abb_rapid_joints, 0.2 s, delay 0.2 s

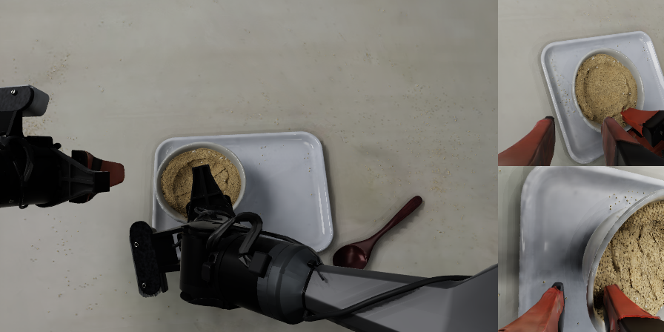R joints 64 114 -73 -31 43 -15, 252 49 51, 44 6 -90, 88 17 44, 28. L joints -2 81 -43 -51 45 45, 294 176 146, 37 -53 -76, -31 -84 44, 31. Camera 64 9 642, 42 -2 -91, -4 -100 0
T_ROB_R: MoveAbsJ [64.2,114.0,-73.0,-31.0,42.7,-14.6], vmax, fine, tool0;
T_ROB_R: g_MoveTo 28.4;
T_ROB_L: MoveAbsJ [-2.3,80.6,-43.2,-51.2,45.0,45.0], vmax, fine, tool0;
T_ROB_L: g_MoveTo 31.3;

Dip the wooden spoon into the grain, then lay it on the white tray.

T_ROB_R: MoveAbsJ [65.8,107.8,-73.1,-27.4,48.5,-18.5], vmax, fine, tool0;
T_ROB_R: g_MoveTo 33.5;
T_ROB_L: g_MoveTo 31.2;
